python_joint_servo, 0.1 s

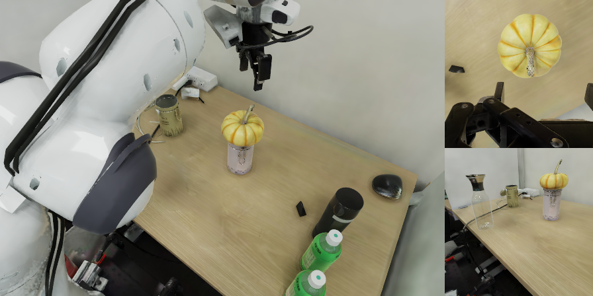R joints 120 -28 -110 -78 -26 90 41, 637 -94 372, 1 0 -100, 59 81 0, 88. Camera 102 -364 779, 55 37 -75, 56 -83 0
arm.servo_j([2.097, -0.492, -1.928, -1.354, -0.460, 1.577, 0.719])
arm.gripper.move(0.088)

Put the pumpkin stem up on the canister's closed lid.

finish()
